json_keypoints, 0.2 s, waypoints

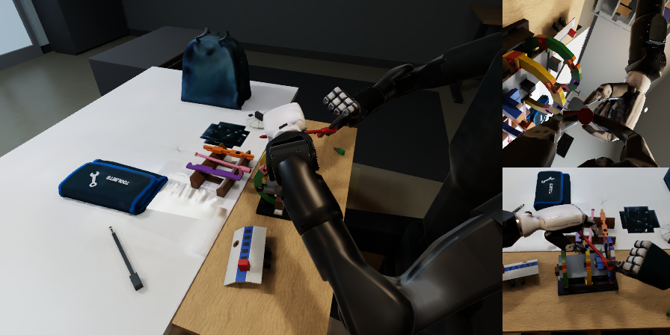R 357 -17 196, 46 86 -20, -33 38 87, 14, tips 9 94 175, 10 130 186, -6 89 119, -24 94 123, -44 99 121. L 413 26 198, -13 -63 -77, 48 -72 50, 29, tips -14 100 176, -12 153 179, 3 103 116, 23 104 115, 41 111 118. Camera 312 608 570, 28 -72 -63, -93 -36 0
{"right": {"points": [302.2, -121.2, 220.2, 362.7, -23.8, 181.1, 351.8, -11.1, 210.2], "thumb": [9.3, 94.2, 175.3], "index": [9.6, 129.6, 186.0], "middle": [-5.8, 89.1, 118.7], "ring": [-24.1, 94.1, 123.4], "little": [-43.8, 98.6, 121.4]}, "left": {"points": [428.2, 100.7, 290.3, 424.7, 8.0, 210.3, 401.2, 43.3, 185.6], "thumb": [-13.5, 100.2, 175.8], "index": [-12.3, 152.6, 179.4], "middle": [3.4, 103.4, 116.2], "ring": [22.6, 103.8, 115.3], "little": [40.6, 111.5, 117.8]}}

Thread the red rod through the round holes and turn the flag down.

{"right": {"points": [302.3, -121.2, 220.4, 360.7, -21.3, 187.1, 354.2, -13.7, 204.4], "thumb": [9.4, 94.2, 175.3], "index": [9.6, 129.5, 185.9], "ring": [-24.1, 94.1, 123.3]}, "left": {"points": [426.5, 98.0, 286.4, 423.8, 6.2, 205.7, 401.2, 39.3, 182.2], "thumb": [-13.5, 100.5, 175.8], "index": [-12.3, 153.2, 179.5]}}
